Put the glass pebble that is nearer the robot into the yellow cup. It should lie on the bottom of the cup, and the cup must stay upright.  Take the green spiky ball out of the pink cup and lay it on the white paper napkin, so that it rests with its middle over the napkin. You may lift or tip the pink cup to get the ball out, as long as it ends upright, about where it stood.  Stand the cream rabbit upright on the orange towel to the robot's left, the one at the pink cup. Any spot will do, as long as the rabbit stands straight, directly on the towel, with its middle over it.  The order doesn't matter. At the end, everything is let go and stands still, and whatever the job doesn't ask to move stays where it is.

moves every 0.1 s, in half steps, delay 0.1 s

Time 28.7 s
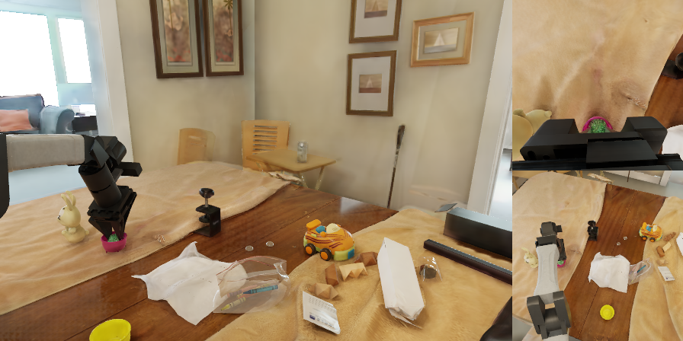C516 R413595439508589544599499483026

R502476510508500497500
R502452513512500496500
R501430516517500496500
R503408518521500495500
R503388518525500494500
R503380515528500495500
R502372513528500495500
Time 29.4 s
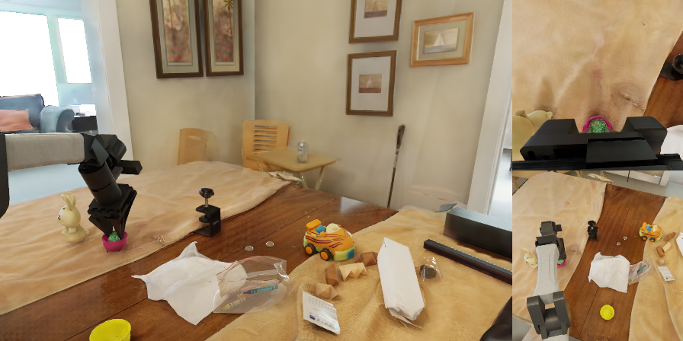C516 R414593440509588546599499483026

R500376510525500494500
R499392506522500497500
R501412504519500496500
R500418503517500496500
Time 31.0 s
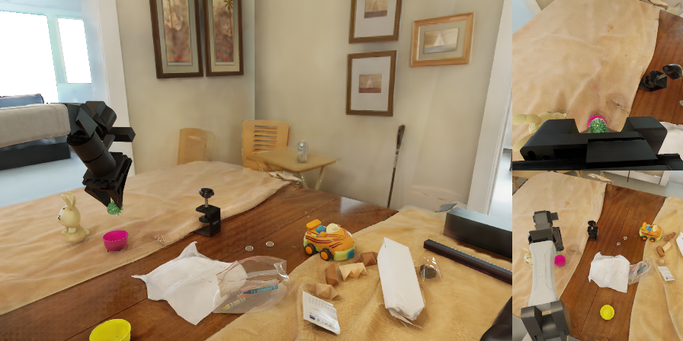C516 R414574442511581558598499482026

R498516497
R499512498
R499510498
R498506501
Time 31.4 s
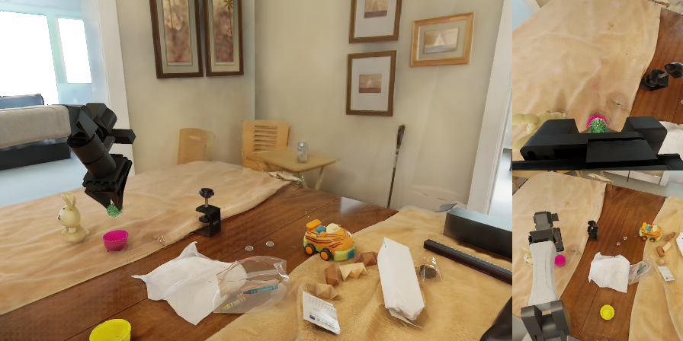C516 R414575442511581557598499482026

R498506501
R500506500
R500506500
R500506500
R500506500
R500506500
R500506500
R514504492497502500500
R526502484497506500500
R549498468497510500500
R570492454496516501500
R573470454502516499500
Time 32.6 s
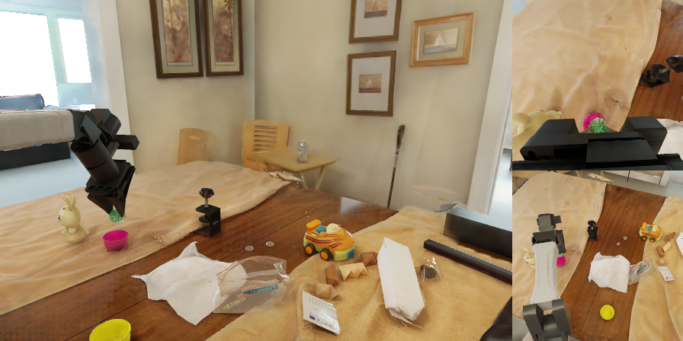C516 R419582438512585552598499479026

R577446456508518497500
R572436457510516498500
R574440456509518499500
R579454452506518498500
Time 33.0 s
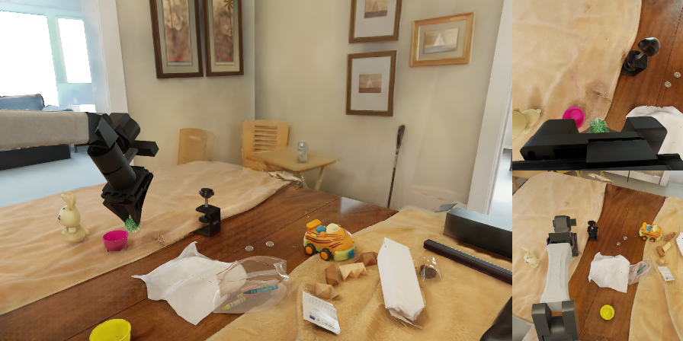C516 R431579430517585550595499469026

R579466450504520499500
R575472447502520499500
R549468466506512498500
R550464467506512498500
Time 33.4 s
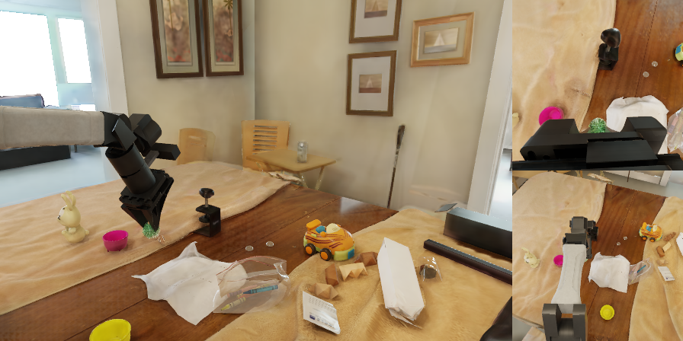C516 R444581422521587545591499459026

R557464463506514498500
R568466455505518497500
R554466462505514497500
R554468462505514497500
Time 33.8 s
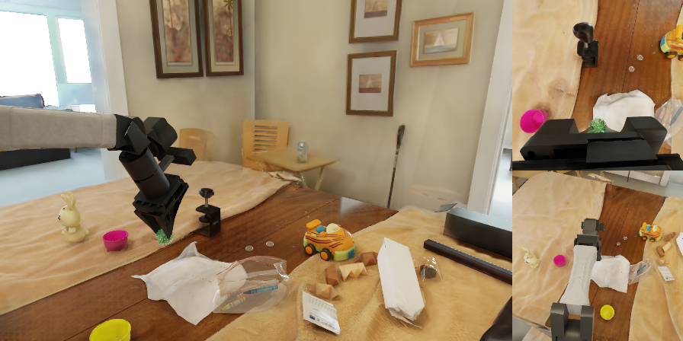C516 R453582416524587542588499452026

R557468460505514497500
R561470458503516498500
R563478458503518498500
R559488462503518498500
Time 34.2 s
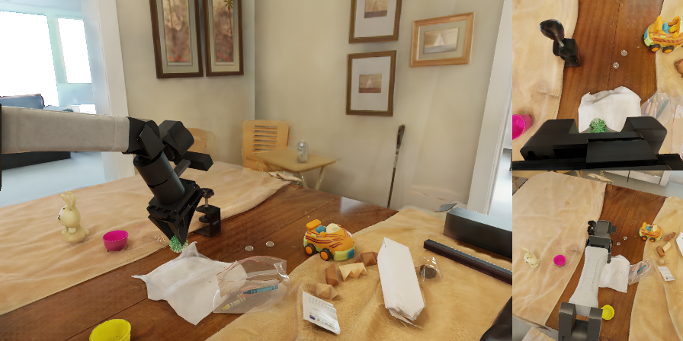C516 R462582410527588540583499445026

R539504473503510498500
R526518482503506498500
R512526486
R507520493
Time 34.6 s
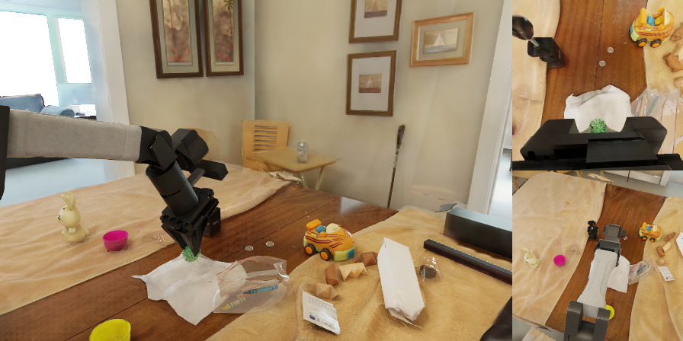C516 R467588407529587539581499441026

R505514494
R505504494
R505500494
R508496497
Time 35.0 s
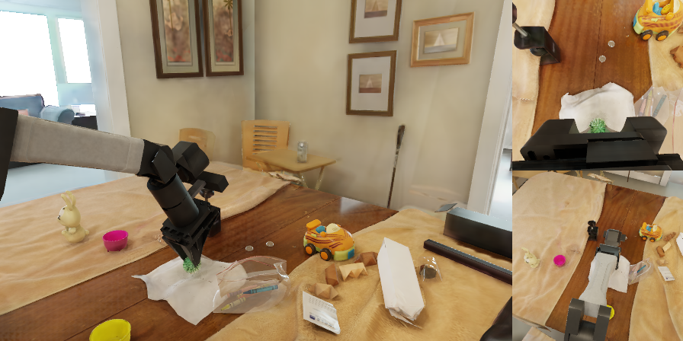C516 R467592407529587539581499441026

R507500495
R507502495
R507502495
R507504495
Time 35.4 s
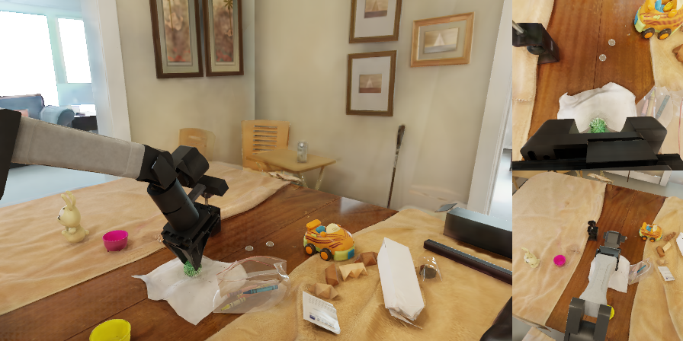C516 R467594407530587539581499441026

R507500495
R505498494
R505496494
R505494494
